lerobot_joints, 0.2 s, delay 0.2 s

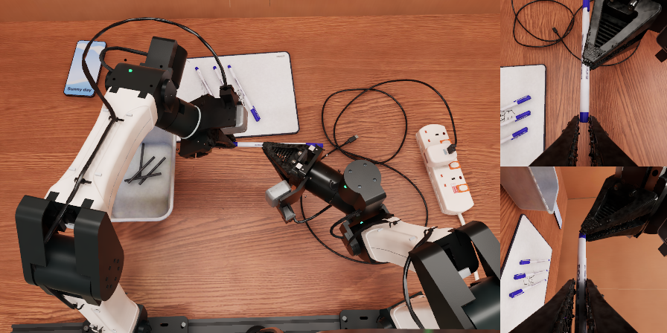R joints 24 90 21 66 -31 -89, 316 -19 176, 59 80 -5, 7 1 100, 8. L joints -14 104 88 -66 40 77, 330 54 184, -5 -66 -75, -100 6 1, 7. Camera 7 24 905, 35 -1 -93, -3 -100 0
{"right_j1.pos": 24.4, "right_j2.pos": 90.4, "right_j3.pos": 20.5, "right_j4.pos": 65.6, "right_j5.pos": -30.7, "right_j6.pos": -88.7, "right_grip.pos": 8, "left_j1.pos": -14.0, "left_j2.pos": 104.2, "left_j3.pos": 88.3, "left_j4.pos": -66.0, "left_j5.pos": 40.5, "left_j6.pos": 76.7, "left_grip.pos": 7}

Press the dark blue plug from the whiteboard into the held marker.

{"right_j1.pos": 25.2, "right_j2.pos": 90.1, "right_j3.pos": 20.2, "right_j4.pos": 65.5, "right_j5.pos": -29.2, "right_j6.pos": -88.8, "right_grip.pos": 2, "left_j1.pos": -14.1, "left_j2.pos": 104.1, "left_j3.pos": 87.9, "left_j4.pos": -66.0, "left_j5.pos": 40.0, "left_j6.pos": 76.8, "left_grip.pos": 1}
